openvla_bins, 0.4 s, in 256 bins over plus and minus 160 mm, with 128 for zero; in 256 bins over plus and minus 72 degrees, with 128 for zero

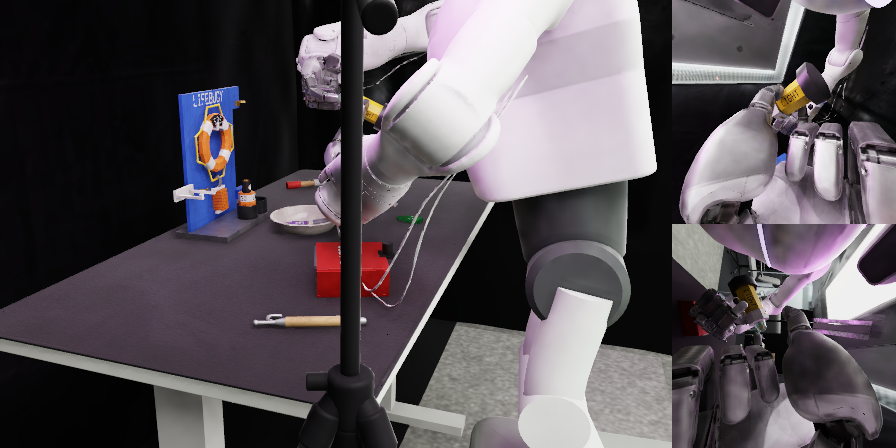R 21 -267 1218, 66 36 -66, 61 -77 20, 54, tips -58 -63 198, -53 -129 198, -28 -78 95, -8 -81 90, 11 -88 80. L 54 -216 1174, 45 -87 20, -7 18 98, 32, tips -50 79 190, -49 122 192, -28 84 91, -7 86 85, 10 93 75. Camera 391, 0 -96 -28

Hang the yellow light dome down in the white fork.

128 128 128 128 128 128 154 128 128 128 128 128 128 128 128 128 128 128 128 128 128 128 73 152 126 117 129 83 0 128 128 128 128 128 128 128 128 128 128 128 128 128 128 128
